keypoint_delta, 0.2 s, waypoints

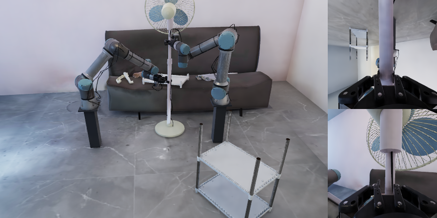R 24 611 2296, -44 0 90, 90 0 44, 36. L 38 989 2277, 80 0 -60, 60 0 80, 37. Camera 1205, -1 49 87, 100 2 0

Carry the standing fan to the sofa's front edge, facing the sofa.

R499505500530500515465500483 L500506502478500472522500531
